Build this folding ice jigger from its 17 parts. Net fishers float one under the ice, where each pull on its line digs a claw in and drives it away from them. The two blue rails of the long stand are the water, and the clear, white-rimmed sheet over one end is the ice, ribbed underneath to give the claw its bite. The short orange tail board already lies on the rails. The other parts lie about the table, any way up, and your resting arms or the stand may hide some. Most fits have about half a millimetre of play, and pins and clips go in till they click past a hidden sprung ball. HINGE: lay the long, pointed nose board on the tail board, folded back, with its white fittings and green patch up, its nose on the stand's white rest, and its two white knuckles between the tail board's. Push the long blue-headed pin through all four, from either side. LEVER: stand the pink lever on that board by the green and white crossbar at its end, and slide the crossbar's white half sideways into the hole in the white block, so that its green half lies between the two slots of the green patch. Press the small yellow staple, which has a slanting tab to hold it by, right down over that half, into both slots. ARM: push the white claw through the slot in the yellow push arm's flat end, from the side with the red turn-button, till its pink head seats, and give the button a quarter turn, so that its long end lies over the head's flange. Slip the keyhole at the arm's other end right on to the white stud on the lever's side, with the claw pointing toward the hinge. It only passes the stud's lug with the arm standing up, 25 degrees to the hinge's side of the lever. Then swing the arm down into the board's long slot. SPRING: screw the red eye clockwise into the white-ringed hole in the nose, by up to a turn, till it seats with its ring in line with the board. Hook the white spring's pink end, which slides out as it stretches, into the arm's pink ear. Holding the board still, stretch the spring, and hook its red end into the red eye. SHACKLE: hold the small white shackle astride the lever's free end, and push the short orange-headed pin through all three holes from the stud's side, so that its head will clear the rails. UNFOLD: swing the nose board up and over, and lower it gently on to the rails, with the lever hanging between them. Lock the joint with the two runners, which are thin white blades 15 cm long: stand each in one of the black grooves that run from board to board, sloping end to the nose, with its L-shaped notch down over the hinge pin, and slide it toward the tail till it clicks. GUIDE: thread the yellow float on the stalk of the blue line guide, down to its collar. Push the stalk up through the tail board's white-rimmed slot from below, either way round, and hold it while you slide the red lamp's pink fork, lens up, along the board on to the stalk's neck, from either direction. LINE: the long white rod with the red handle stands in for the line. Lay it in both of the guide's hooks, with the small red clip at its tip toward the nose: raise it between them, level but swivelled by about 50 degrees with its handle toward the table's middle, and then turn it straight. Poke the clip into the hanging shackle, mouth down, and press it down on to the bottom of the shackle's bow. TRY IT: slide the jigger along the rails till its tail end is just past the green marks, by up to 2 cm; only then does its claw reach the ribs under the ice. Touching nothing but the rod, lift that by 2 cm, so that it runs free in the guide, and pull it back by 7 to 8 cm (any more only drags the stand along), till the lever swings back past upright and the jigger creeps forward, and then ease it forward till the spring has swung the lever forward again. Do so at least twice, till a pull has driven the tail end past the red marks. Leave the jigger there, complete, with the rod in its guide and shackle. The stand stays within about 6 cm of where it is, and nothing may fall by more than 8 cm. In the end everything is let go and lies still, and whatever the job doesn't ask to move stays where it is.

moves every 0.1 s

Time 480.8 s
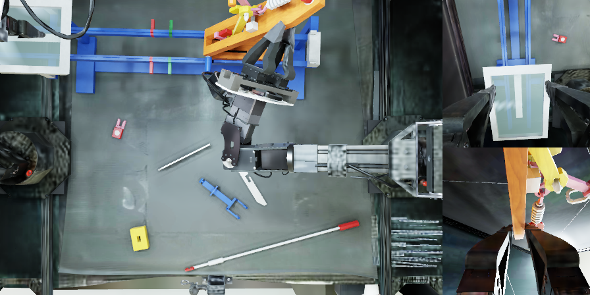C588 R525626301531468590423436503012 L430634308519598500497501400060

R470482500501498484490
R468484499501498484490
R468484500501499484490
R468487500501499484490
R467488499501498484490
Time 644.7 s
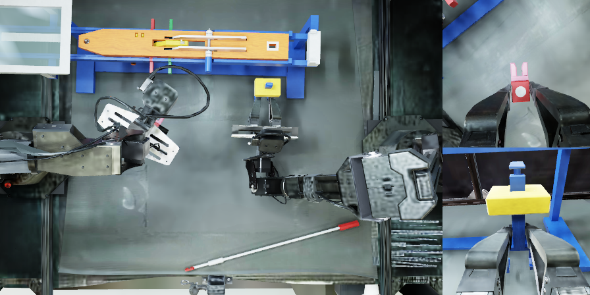C588 R527693291504500600600502496012 L467678268510595531583509445020

L529479507497506498490
L528479508497507498490
L534476510496510498490
L539473513496511497490
L528478510497506497490
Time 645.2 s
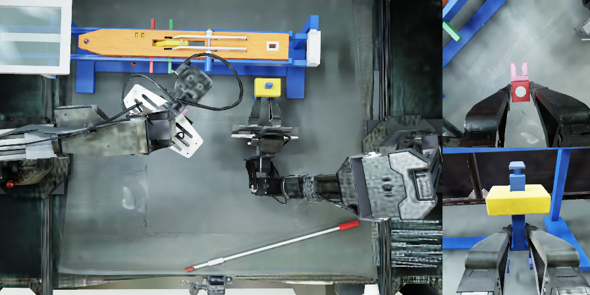C588 R527693291504500600600502496012 L479671272512596524575507434020

L528479511497507496490
L533476513497511496490
L537474517497513495490
L538473520497514494490
L538473521497515493490
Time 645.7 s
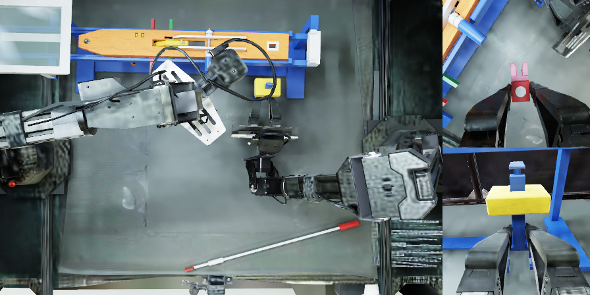C588 R527693291504500600600502496012 L492665277517597516561503421020

L533475519497513493490
L532475522498513492490
L534474524499515491490
L527477521499512491490
L526477523500514490490
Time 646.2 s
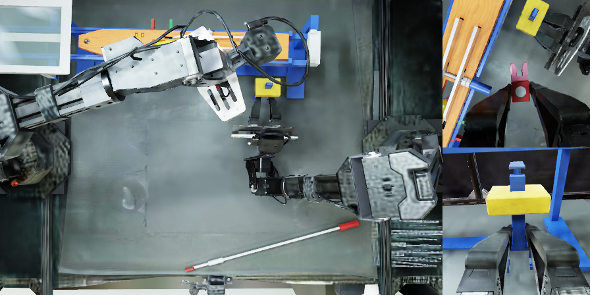C588 R527693291504500600600502496012 L504660286525597508542497409020

L529475526501517489490
L522478519501512491490
L519478522502511490490
L521478524502515488490
L517479519502511490490
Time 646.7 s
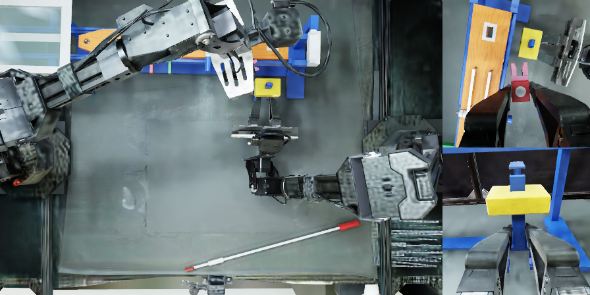C588 R527693291504500600600502496012 L513658294534594502521494402020

L514481521503510490490
L514481520504512490490
L515482519504512489490
L511485517503509490490
L507488514503506491490
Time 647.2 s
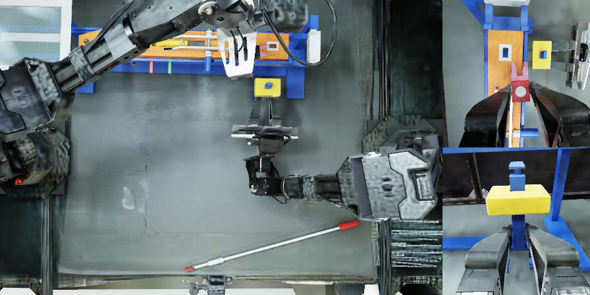C588 R527693291504500600600502496012 L517658302541591499504497400020

L506489511503504492490
L505490508502504493490
L504490507502504493490
L503491508502503494490
L503491509502503494490
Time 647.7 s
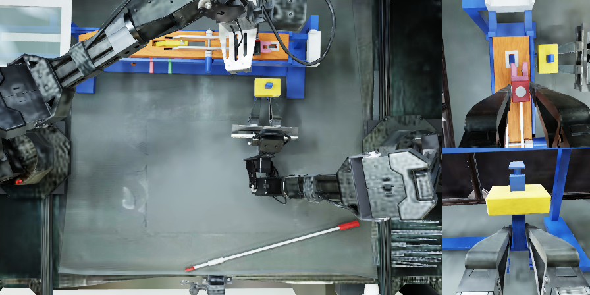C588 R527693291504500600600502496012 L519660304544590498498498400020

L503489507502503494490
L502488505502501495490
L501487504501500496490
L501485502501500496490
L501484503501500496490
L501484503502500495490
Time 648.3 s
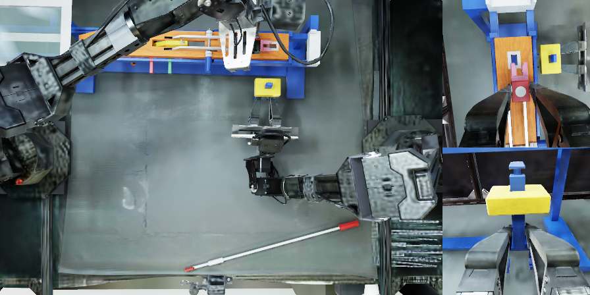C588 R527693291504500600600502496012 L519661305545589497497499400020

L501485503502500496490
L500487502501500497490
L499490501
L500491500
L500493501
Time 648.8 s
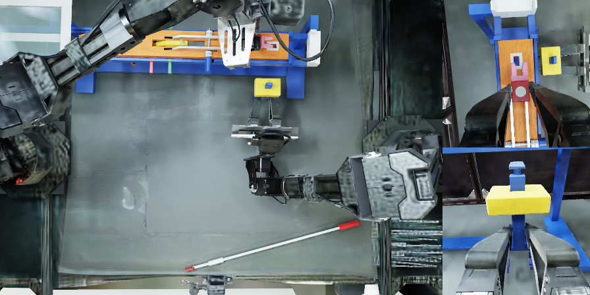C588 R527693291504500600600502496012 L519658306548588498497500400020

L501496500
hold
hold
hold
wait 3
R500500509 L500505501
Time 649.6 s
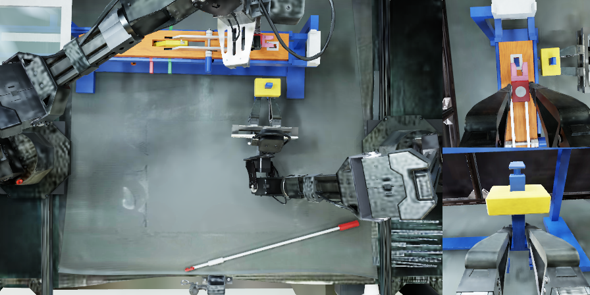C588 R527693291504500600600502496012 L520657306549587498497500400020

R501500519 L501509501
R503501527500502499490 L500513502
R505500530500502498490 L499515503498500501490
R504500528 L498513502
R503500524500501498490 L498512502
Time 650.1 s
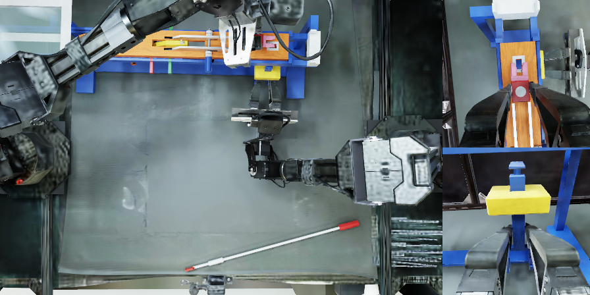C588 R527693300505499600600501495012 L520660306549587498496500400020

R502499518 L498511499
R501498513 L498511499
R501497510 L498512499
R501496509 L497509499
R502495510 L496506499
